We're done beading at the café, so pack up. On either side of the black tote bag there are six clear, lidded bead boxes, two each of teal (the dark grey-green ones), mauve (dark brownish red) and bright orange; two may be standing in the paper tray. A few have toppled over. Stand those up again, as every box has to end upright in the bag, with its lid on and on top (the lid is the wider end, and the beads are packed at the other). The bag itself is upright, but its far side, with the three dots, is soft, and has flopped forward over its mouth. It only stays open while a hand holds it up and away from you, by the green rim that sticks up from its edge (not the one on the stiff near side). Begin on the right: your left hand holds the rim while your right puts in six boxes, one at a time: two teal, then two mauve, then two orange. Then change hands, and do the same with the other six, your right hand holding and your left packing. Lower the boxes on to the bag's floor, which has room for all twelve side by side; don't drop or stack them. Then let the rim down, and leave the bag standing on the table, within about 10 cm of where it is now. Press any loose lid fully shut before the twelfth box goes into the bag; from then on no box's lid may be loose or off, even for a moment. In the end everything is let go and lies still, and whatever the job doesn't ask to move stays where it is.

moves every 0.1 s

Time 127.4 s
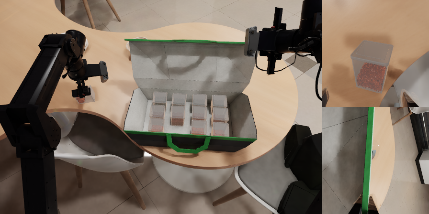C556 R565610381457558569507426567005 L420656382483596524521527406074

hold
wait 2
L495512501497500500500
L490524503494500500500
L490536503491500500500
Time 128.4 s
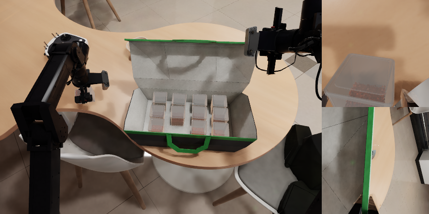C556 R565610381457558569507426567005 L417672384483598514520517404072

L501510502500500500487
L500506500500500500466
L500502500500500500472
L500501500500500500484
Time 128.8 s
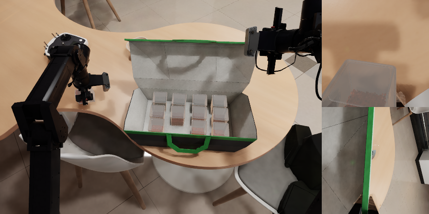C556 R565610381457558569507426567005 L417674384483598514520517404050

L500500500499499500486
L500500500500499500486
L499502499499500500486
L499489494500496496490
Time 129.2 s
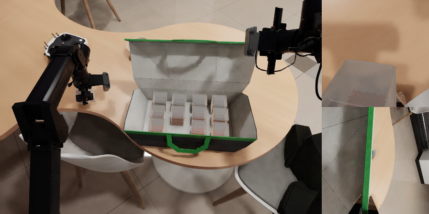C556 R565610381457558569507426567005 L417674384484598513521517404050

L500473489501492491490
L501460480503486485490
L499454475504481481490
L499460472506479479490
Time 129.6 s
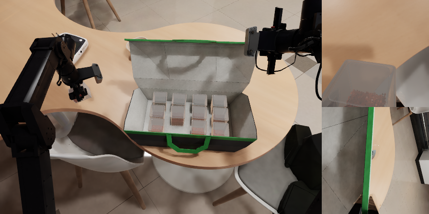C556 R565610381457558569507426567005 L417660376499599515540514410050

L500468471508479479490
L501474474510479480490
L501477480513478480490
L501483488515478480490
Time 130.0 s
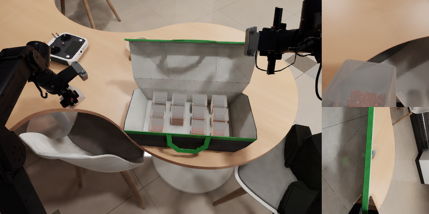C556 R565610381457558569507426567005 L417651364517594528566510426050

L501488496516478481490
L501493507518479482490
L501497514519479483490
L501501523521478485490
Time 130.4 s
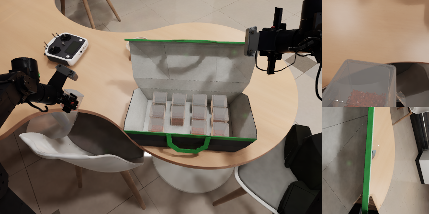C556 R565610381457558569507426567005 L418652363524583551586507449050

L501503530523478486490
L500506537525478488490
L499508541526478489490
L498510543527478491490
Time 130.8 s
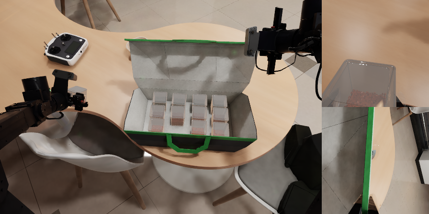C556 R565610381457558569507426567005 L418659374516563576597504476050

L496513542527477492490
L496512536525478495490
L496509530524480496490
L496505521520484498490
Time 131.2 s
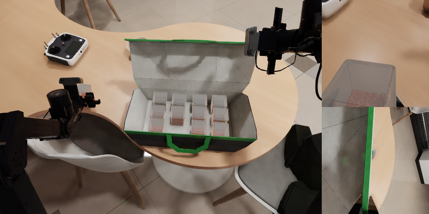C556 R565610381457558569507426567005 L418668384499542591600501501050

L495504514516488499490
L495500508509493499490
L496499504504497499490
L497499501
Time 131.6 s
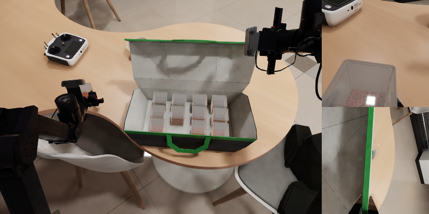C556 R565610381457558569507426567005 L418668387493533594600500507049

L497499501
L497500501502498500522
L497501501502498500522
L498500501501499501516
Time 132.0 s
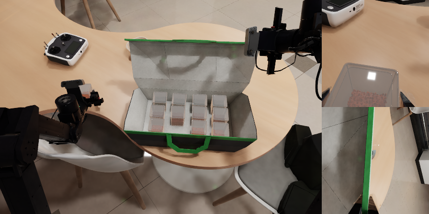C556 R565610381457558569507426567005 L418669387492532594600500509068

hold
hold
hold
L501507498489501499500
L502514495477503498500
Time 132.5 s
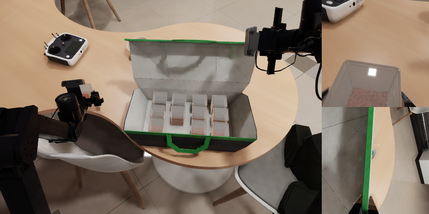C556 R565610381457558569507426567005 L418670387492539592600500509069

L504514493468505498500
L505515492464506498500
L505513490462507498500
L504510488461506499500
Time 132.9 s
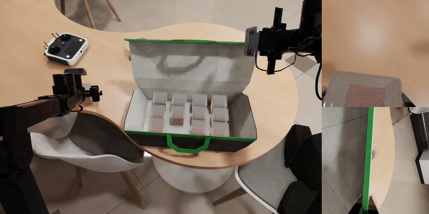C556 R565610381457558569507426567005 L418671387498572569600501503069

L502506488460506499500
L502504487459506500500
L502499486464505500505
L501497484468505500505
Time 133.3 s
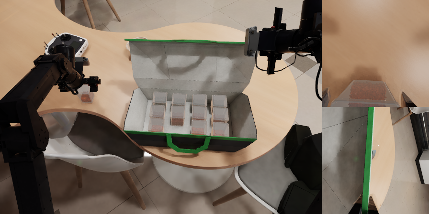C556 R565610381457558569507426567005 L418669389500594534600501496072

L502501485479503499489
L502505484488502499487
L502504489494501499467
L502500496498500499473
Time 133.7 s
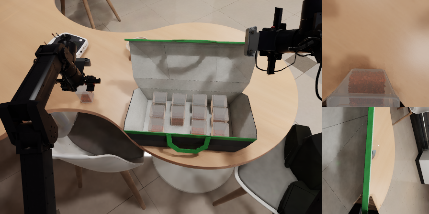C556 R565610381457558569507426567005 L418670386501598522600501494049

L501500496498500499485
L502500496498500499489
L501501496498500499489
L501500497499500499489
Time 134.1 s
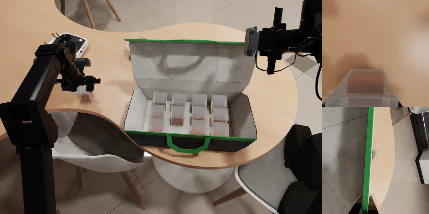C556 R565610381457558569507426567005 L418669385501598521600500494048

L511489491
L521478485501500499490
L537463480508500499490
L549452481516501499490
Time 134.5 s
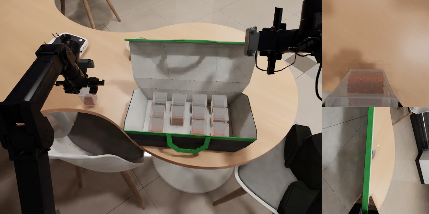C556 R565610381457558569507426567005 L427663377502597523600499494048

L554447486523501499490
L553449489526500499490
L553453487526499499490
L554455486524499498490
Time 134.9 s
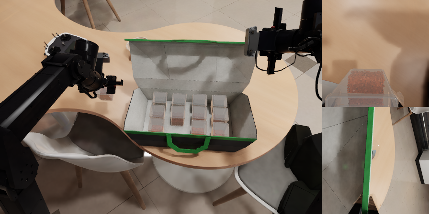C556 R565610381457558569507426567005 L449646369504588548600500490048

L557459483520499498490
L557463480516498498490
L557469475512498499490
L557472473509498499490
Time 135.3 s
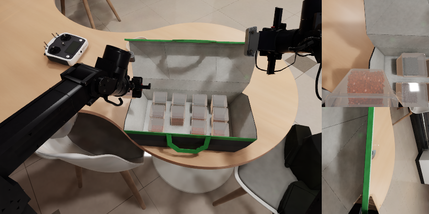C556 R565610381457558569507426567005 L472635360507579561599501488048

L557482470502498499490
L557490468497497500490
L553512467488497501490
L549528465481497503490
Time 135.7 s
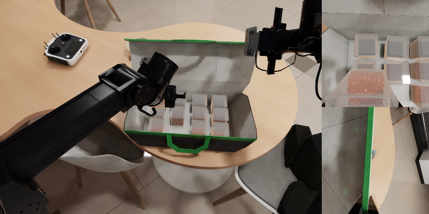C556 R565610381457558569507426567005 L495634347507584554599500487047

L540540467476498504490
L533544470473498503490
L523538477477498503490
L516531482481499502490
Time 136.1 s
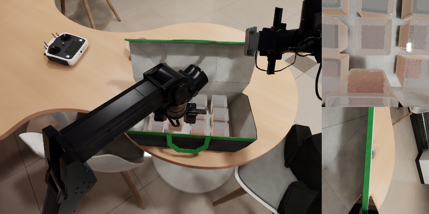C556 R565610381457558569507426567005 L507650338502597526599500489047

L507514490490499501490
L502503496497499500490
L500497500
L500497501
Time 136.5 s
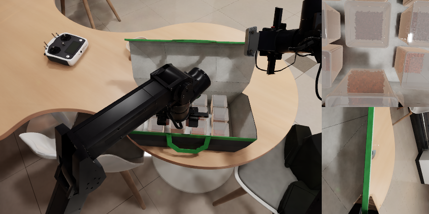C556 R565610381457558569507426567005 L508653336502598519599500490047

L500497501
L500497501
L500497501
L500497501
L500498501
hold
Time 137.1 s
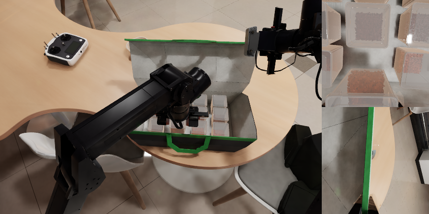C556 R565610381457558569507426567005 L509652336502598520600500490047

hold
hold
L500511504
L501522509502500500490
L501531512
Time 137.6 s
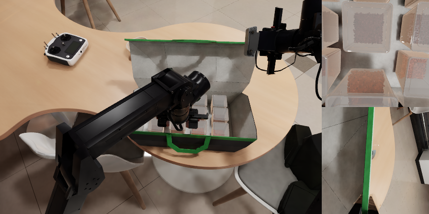C556 R565610381457558569507426567005 L509657337501598521600501491047

L502533513503501500490
L502528510
L502525507
L501515504
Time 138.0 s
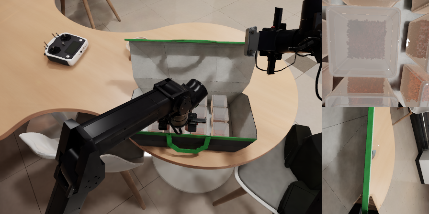C556 R565610381457558569507426567005 L509666339502597523600500490047

L500509503
L499505502
L499505501
L499505501499500500514
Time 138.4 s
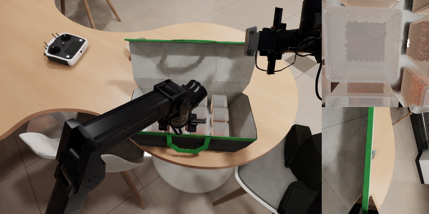C556 R565610381457558569507426567005 L509667340502597524600500490049

L499504501499500500510
L499504500499500500506
L500503499
L501503499
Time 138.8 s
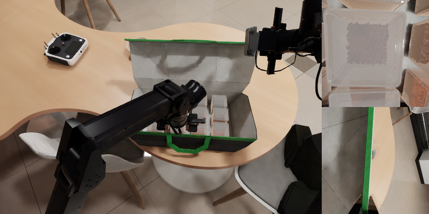C556 R565610381457558569507426567005 L509668340502597523600500490057

hold
L500485498501500500506
L499470497502500500506
L497455498505500500508
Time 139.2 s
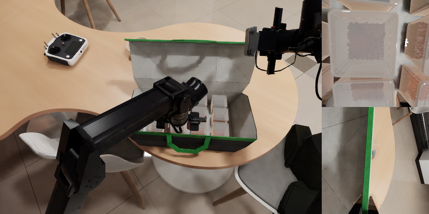C556 R565610381457558569507426567005 L509662340502597524599500490062

L494446500509500499505
L480453502511498500500
L469463503511496500500
L452473505511494500500
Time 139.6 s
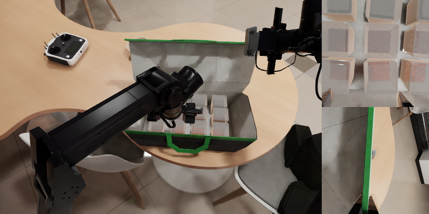C556 R565610381457558569507426567005 L502647339503594535600500491065

L441477508511493500500
L434480509511492500500
L435483509511493500500
L435488508510494500500
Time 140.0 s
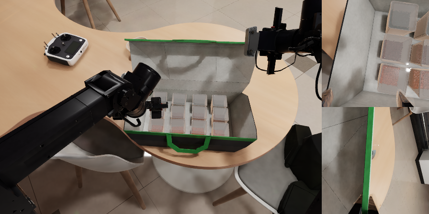C556 R565610381457558569507426567005 L476641341499589545600500501065

L435490508510495500500
L435493507509496501500
L436495507508498500500
L442498506506500500500
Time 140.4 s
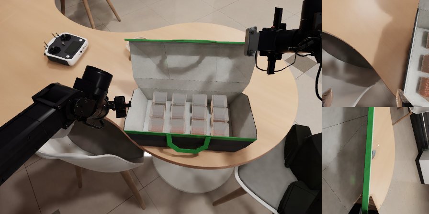C556 R565610381457558569507426567005 L450639343495585553600501508065

L447498506505501500500
L459499505505501500500
L470500504504502500500
L486499504503502500500
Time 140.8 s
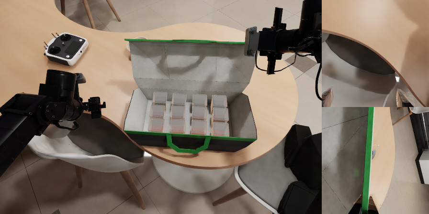C556 R565610381457558569507426567005 L435640344494583556600501509065

L497498503
L501497502
L501498502
L501498502
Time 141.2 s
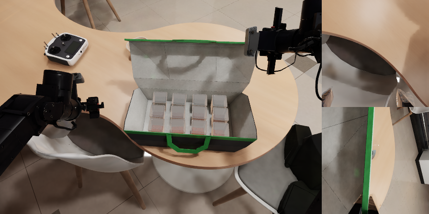C556 R565610381457558569507426567005 L434640344495583556600501508065

L501498502
L501498501
hold
hold
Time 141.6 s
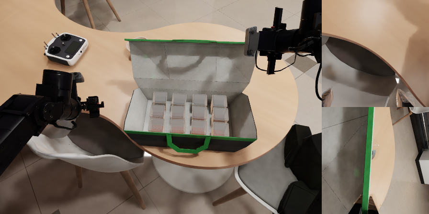C556 R565610381457558569507426567005 L435639344495582557600500507065

hold
hold
R499497485499500500496
R498495471498500500496
R496497456496500501496
